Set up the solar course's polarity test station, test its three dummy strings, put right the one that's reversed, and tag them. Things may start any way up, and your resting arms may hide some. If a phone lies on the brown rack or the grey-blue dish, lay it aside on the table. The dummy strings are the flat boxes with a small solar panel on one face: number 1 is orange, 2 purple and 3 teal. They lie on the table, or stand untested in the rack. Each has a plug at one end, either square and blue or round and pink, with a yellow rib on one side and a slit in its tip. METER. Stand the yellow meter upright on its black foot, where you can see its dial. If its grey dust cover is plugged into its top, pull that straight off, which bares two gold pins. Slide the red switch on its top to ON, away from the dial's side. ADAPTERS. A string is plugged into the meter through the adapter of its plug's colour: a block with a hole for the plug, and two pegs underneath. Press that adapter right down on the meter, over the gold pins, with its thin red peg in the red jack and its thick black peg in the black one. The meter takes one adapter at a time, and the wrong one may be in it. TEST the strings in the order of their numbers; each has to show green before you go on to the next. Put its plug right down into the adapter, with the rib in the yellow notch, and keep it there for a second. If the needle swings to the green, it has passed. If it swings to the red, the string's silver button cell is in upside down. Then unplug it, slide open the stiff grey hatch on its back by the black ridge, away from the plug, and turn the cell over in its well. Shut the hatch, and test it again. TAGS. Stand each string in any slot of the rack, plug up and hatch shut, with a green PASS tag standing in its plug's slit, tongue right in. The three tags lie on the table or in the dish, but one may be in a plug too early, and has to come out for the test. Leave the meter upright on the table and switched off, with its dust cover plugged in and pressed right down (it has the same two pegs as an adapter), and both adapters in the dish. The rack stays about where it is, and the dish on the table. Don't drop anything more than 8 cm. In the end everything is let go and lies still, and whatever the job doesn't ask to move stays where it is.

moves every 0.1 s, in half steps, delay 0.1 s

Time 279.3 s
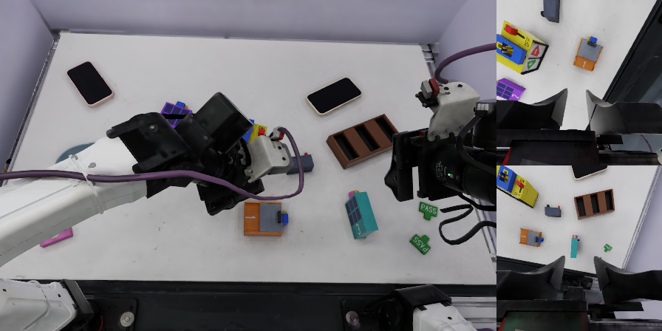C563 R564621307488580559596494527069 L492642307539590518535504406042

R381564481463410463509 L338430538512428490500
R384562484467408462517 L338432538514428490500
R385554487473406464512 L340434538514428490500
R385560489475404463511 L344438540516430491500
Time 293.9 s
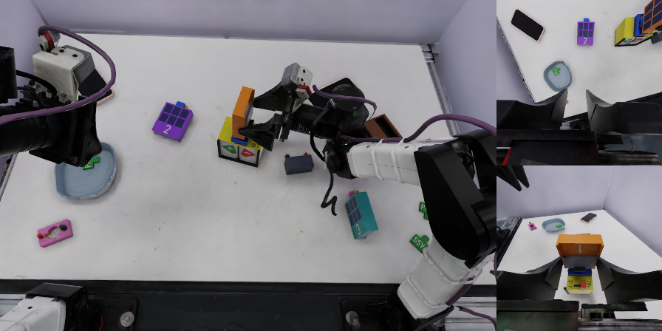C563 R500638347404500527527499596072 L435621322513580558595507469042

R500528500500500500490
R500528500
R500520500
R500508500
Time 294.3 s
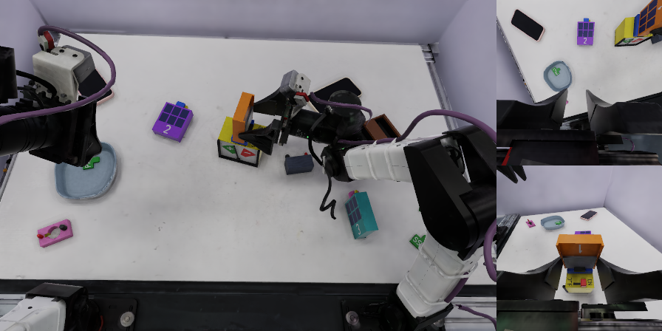C563 R500642347404500527527498596072 L435621322513580558595507469042

R500508500
R498508499
R499508497
R499508497
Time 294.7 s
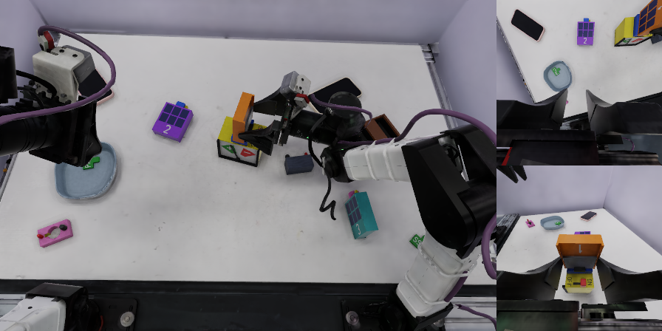C563 R500642347404500527527497596072 L435621322513580558595507469042

R500508500
R500508500
R500508500
R500508500
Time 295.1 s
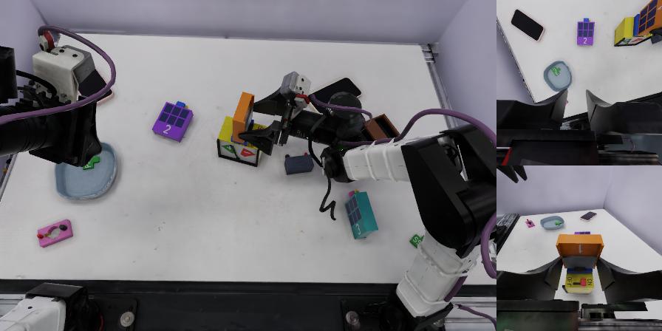C563 R500642347404499527527497596072 L435621322513580558595507469042

R500508500
R500508500
R501508498
R501508498
R501506498
R499506497
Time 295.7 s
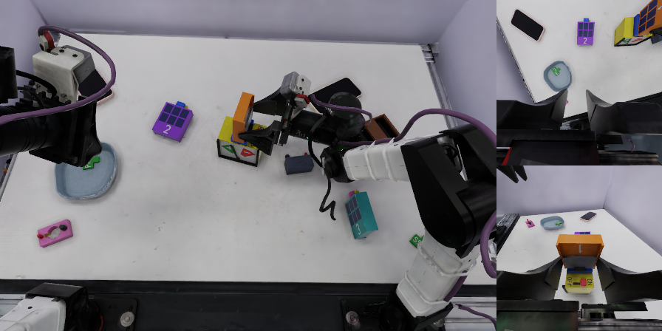C563 R500642347404499527527497596072 L435621322513580558595507469042

R499506497
R501506498
R500506500
R500506500
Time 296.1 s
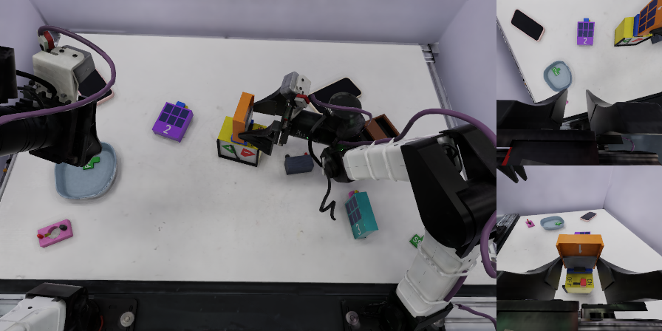C563 R500642347404499527527497596072 L435621322513580558595507469042

R501506498
R500506500
R500506500
R501502498
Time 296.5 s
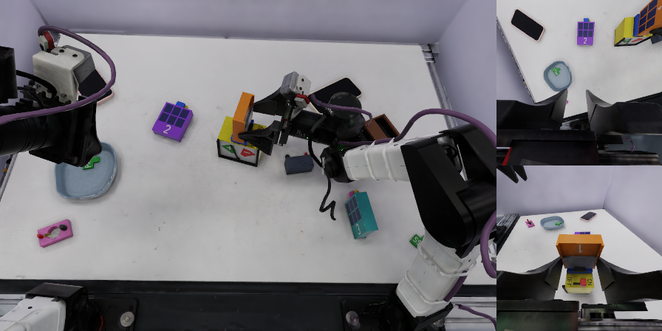C563 R500642347404499527527497596072 L435621322513580558595507469042

R500496500
R501490498
R501486498
R501478498
R501470498
R501462496498500499490
R501448496
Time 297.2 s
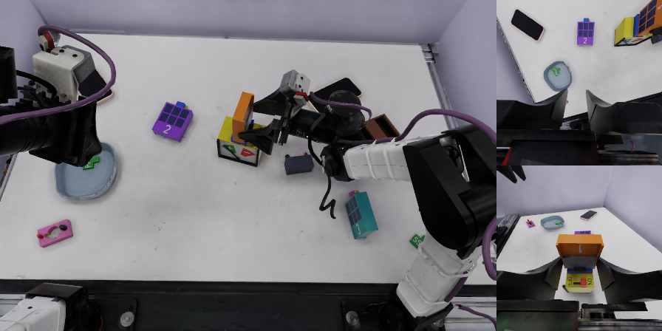C563 R500642347404501528528499596072 L435621322513580558595507469042

R501436498
R500424500509500504490
R498426499513498505490
R498426499517498506490
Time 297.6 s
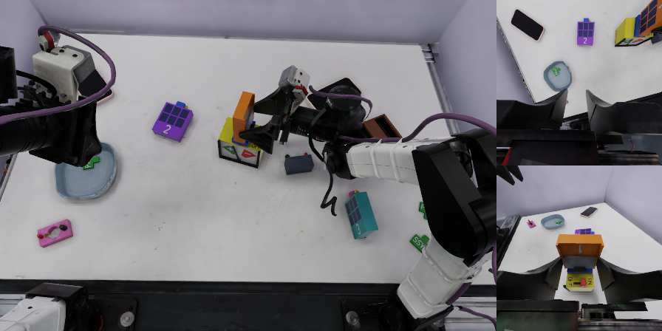C563 R501641347404505529529504596072 L435621322513580558595507469042

R497428501519498507490
R497428501521498508490
R497428501522498508490
R497428501522498508490
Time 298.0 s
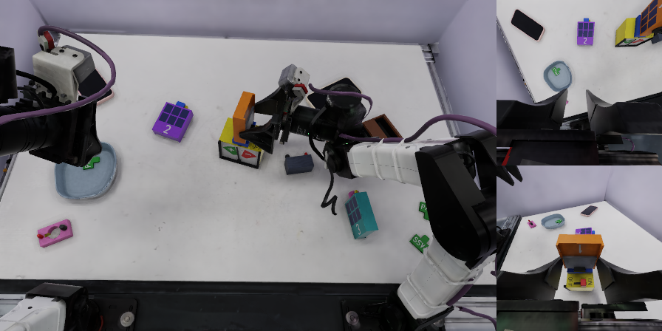C563 R501641347404506529529506596072 L435621322513580558595507469042

R497430503522498508490
R497436503521498508490
R498454506517498506490
R499476504511498504490
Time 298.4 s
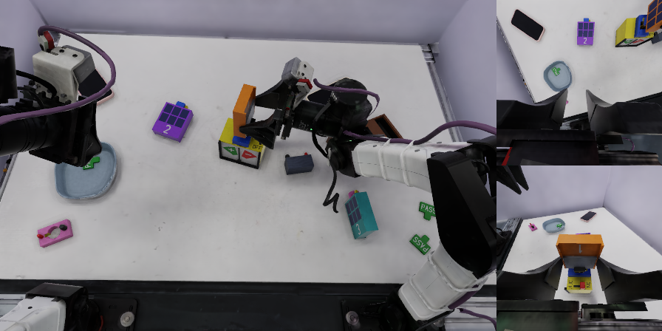C563 R501634347404502529529501596072 L435621322513580558595507469042

R499494504506498502490
hold
R499504502
R499506502
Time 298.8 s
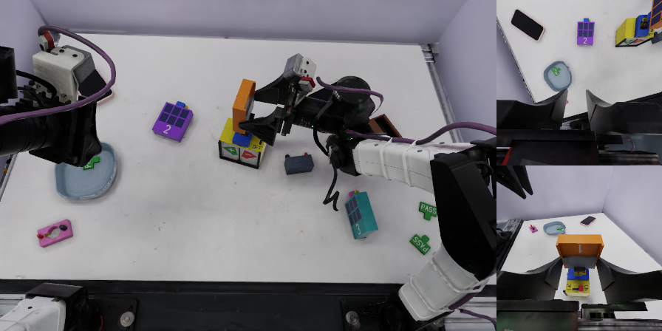C563 R500632347404500527527497596072 L435621322513580558595507469042

R499508502
R499510502
R501510503
R501510503
R499510502
R499510502
R499508502
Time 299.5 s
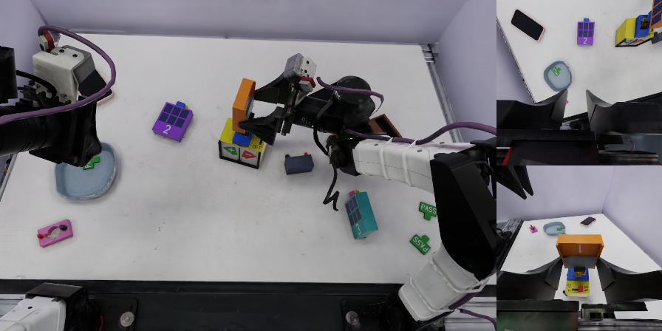C563 R500631347404499527527497596072 L435621322513580558595507469042

R499506502
hold
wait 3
R503502497484504498490
R505500493470506495490
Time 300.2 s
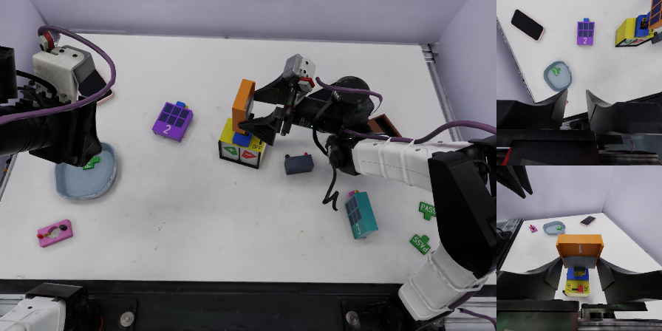C563 R500632347404500527527497596072 L435621322513580558595507469042

R513490477441512493490
R520472463419520493490
R527460444404530494490
R529462434393536494490
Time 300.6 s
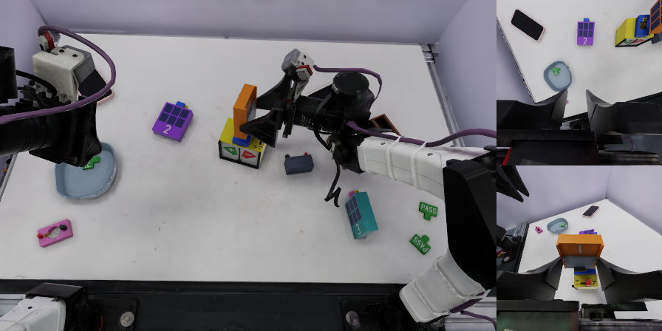C563 R502632345405510530532520593072 L435621322513580558595507469042

R527492427386540491490
R525520422378542489490
R526538418378548484490
R529542417381552481490
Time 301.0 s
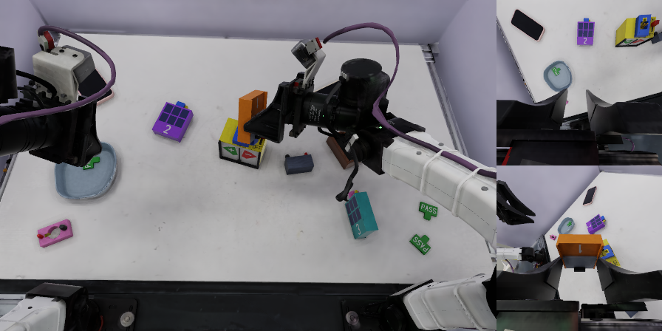C563 R504626337412529537547557567072 L435621322513580558595507469042

R532540416388558479490
R535538417393560477490
R539542419397566472490
R541544419401568467490
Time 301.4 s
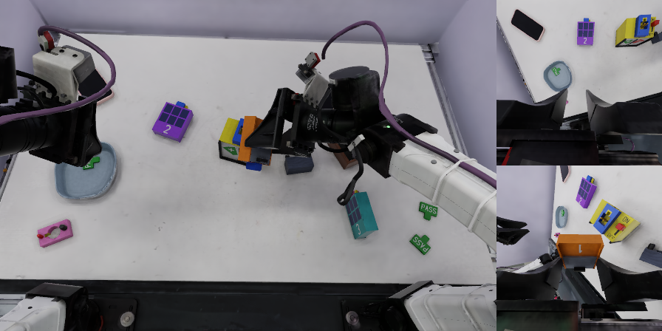C563 R507631327425556535564574519072 L435621322513580558595507469042

R545550419405574462490
R551552416411576458490
R557558421418580452490
R560562424423582448490
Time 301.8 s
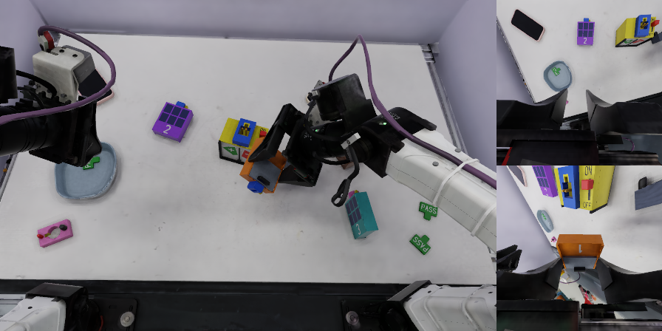C563 R510638319446580526573560468072 L435621322513580558595507469042

R563570434433584441490
R563578440438584436490
R557590455449574436490
R551592466460564440490
